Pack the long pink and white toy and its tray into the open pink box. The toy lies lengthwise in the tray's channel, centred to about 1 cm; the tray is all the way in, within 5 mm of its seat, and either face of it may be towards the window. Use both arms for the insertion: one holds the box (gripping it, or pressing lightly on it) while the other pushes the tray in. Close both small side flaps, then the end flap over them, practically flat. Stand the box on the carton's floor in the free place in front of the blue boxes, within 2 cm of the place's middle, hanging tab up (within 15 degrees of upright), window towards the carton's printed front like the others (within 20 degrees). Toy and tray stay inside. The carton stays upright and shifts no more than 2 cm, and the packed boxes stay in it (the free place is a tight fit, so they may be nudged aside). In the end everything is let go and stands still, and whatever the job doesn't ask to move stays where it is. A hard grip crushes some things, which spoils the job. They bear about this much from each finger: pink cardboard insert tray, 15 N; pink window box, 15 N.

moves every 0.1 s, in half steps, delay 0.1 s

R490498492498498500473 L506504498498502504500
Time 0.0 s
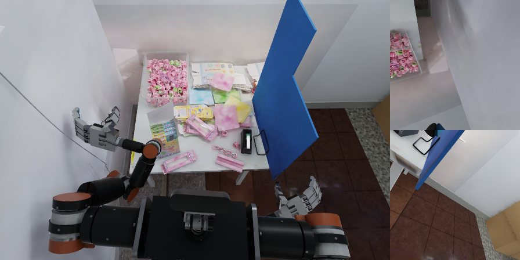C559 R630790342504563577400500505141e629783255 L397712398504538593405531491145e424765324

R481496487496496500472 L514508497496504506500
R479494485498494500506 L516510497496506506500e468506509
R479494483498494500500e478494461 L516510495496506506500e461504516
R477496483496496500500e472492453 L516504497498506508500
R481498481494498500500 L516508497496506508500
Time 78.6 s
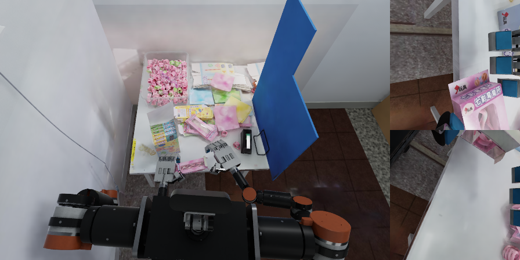C559 R529799374485599499491498400091e633771311 L480808366522597510453501588055e398783297

R490502502504496500488
R492500508506494502494
R496502510506492500488
R496502508506492500488
R496502510504492500488
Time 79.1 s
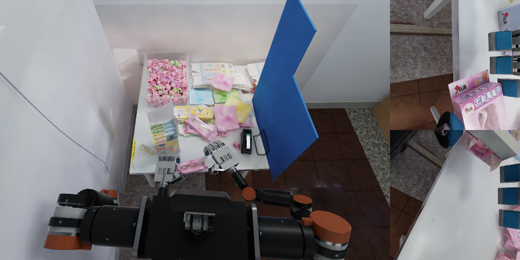C559 R527799375484599503496502400063e633770313 L480808366522597510453501588055e398783297

R494504510502490498493
R496502508504488498488
R496502508504488500493
R506500510500496502509
R517496511496502502512
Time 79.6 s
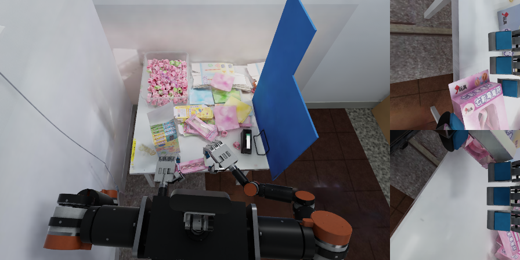C559 R525800377484599504505504400043e635766316 L480808366522597510453501588055e398783297

R516496509496502504506
R507498512496500508532
R501500514494498508532
R501500516494498508515
R503500514494498508500
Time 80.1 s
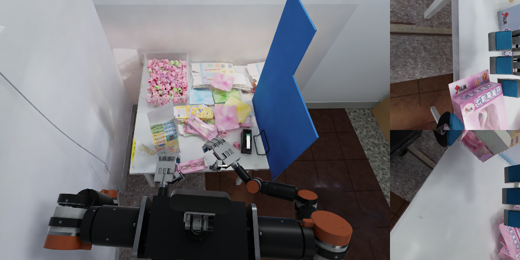C559 R527799380477597498506500400079e638765317 L480808366522597510453501588055e398783297

R503500512494500506500
R501500512496500504500
R500500510496498506500
R500500506
R500502508498500502518
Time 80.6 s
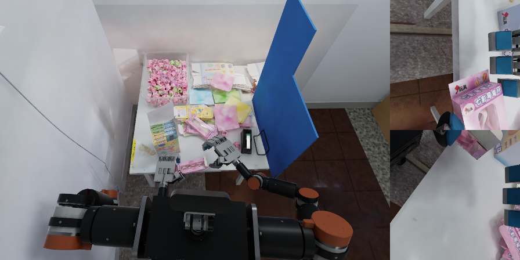C559 R527799382471595494507495400080e638763319 L480808366522597510453501588055e398783297

R498500506496500504518
R500500506498498504509
R498500506
R500502508498500502500
R498500504
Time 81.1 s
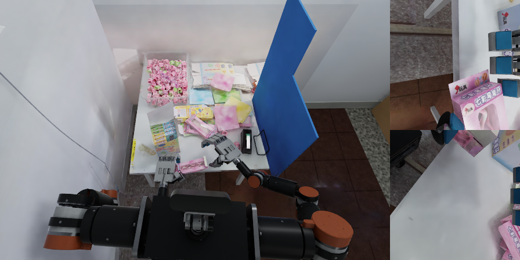C559 R527799384468594491508493401096e638762320 L480808366522597510453501588055e398783297

R500500504498500502500
R498500504496498504500
R500502506
R500502504
R496500500
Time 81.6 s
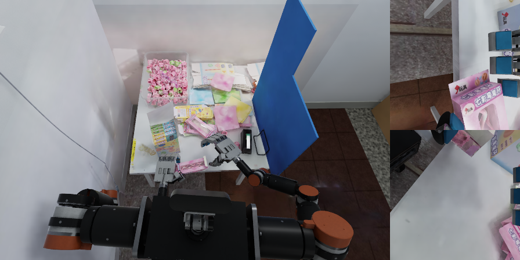C559 R527799385466593489509491401097e638761321 L480808366522597510453501588055e398783297

R496500498
R496502500
R496502500
hold
hold
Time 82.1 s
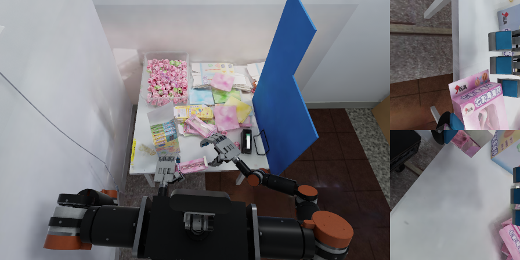C559 R526800385466593489509491401097e637761321 L480808366522597510453501588055e398783297

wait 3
R500502500500500502500
R500504498
R500504498500500502500
R500504498498502504500
R500506500500502504500
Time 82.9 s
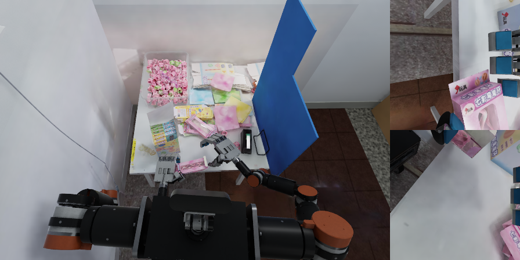C559 R526800384464593489509491401097e637761321 L480808366522597510453501588055e398783297

R500506500
R502504498500500502500
R500504498498500504500
R500504498
R502504500500500502500
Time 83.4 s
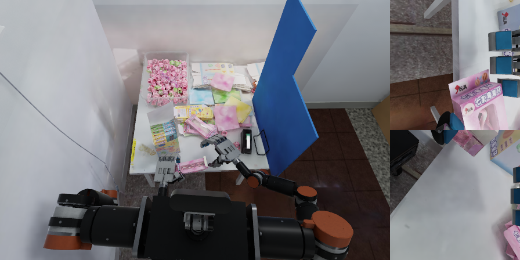C559 R526801384462592488508491401097e637762321 L480808366522597510453501588055e398783297

R502504500500500504500
R500506498
R500506498500500504500
R500504498
R500504498
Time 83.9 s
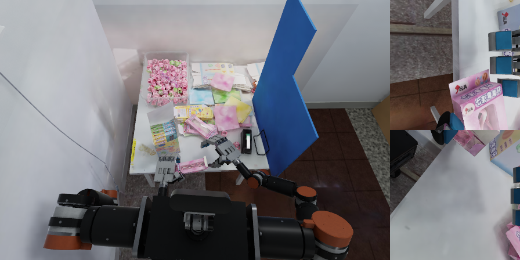C559 R526802384459590489508491401097e637762320 L480808366522597510453501588055e398783297

R496502498
R496500500
R500500500
R500500500
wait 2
R498500500
R496500500
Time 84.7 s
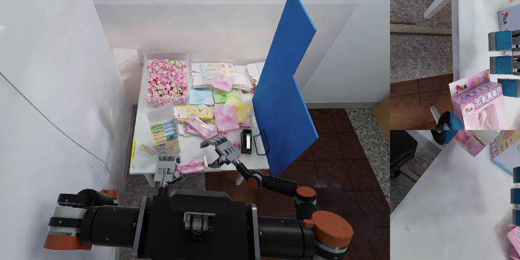C559 R525803384459590488509491401097e636763320 L480808366522597510453501588055e398783297

R496500498
R496500498
R496502500
R494500500
R494500498
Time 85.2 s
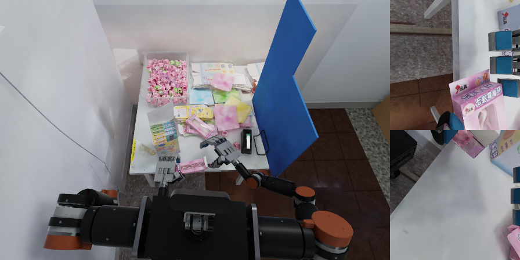C559 R524803384459590489509491401097e635763320 L480808366522597510453501588055e398783297

R496500498
R500500500
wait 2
R502500500
R504500500
R504500502
hold
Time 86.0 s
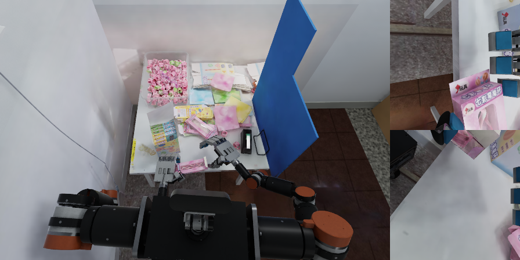C559 R524803384459590488509491401097e635763320 L480808366522597510453501588055e398783297

hold
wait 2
R508500508500500502500
R515500515500502504500
R517500519
R513500515498502502500
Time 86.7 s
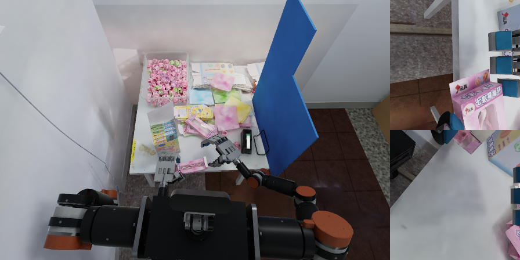C559 R526803386457589489508491401097e636762321 L480808366522597510453501588055e398783297

R507500516
R501502516
R497502516
R497500514
R499500512
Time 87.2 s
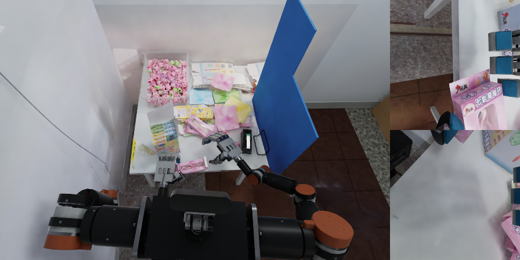C559 R527803390456589488507491401097e635760323 L480808366522597510453501588055e398783297

R498500510
R498500510
R498502510
R498502508
R498500506
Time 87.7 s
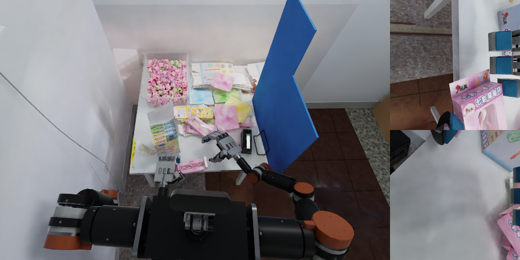C559 R527803393456589488507491401097e633760324 L480808366522597510453501588055e398783297

R498500506
R498500506
R498500506
R498500504
R496500502
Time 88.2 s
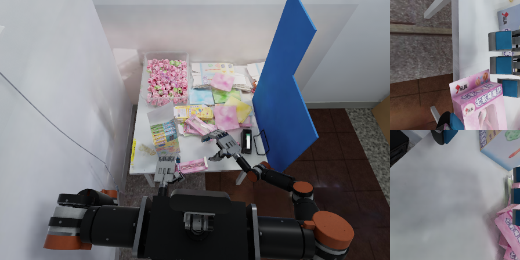C559 R527803395456589488507491401097e632759325 L480808366522597510453501588055e398783297

R496500502
R496500502
R496502502
R496502502e494508494
R496500502e494508494
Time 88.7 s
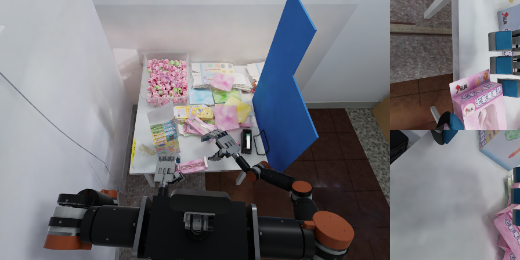C559 R526804395456589488507491401097e631759325 L480808366522597510453501588055e398783297

R496500502
R496500504
R496500504
hold
hold
